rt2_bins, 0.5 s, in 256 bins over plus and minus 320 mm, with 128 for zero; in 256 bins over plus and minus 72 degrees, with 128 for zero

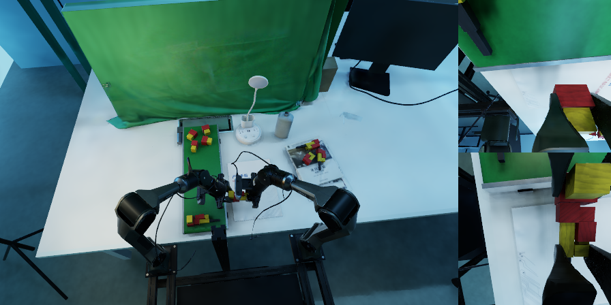R 199 -80 79, 5 26 -96, 100 -9 2, 31. L 204 1 81, -3 -50 -87, 100 -9 2, 38. Camera -173 15 1040, 53 -3 -85, -8 -100 -2

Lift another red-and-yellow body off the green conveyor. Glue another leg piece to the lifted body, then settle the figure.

0 126 150 128 129 128 131 255 125 149 128 129 129 131 255
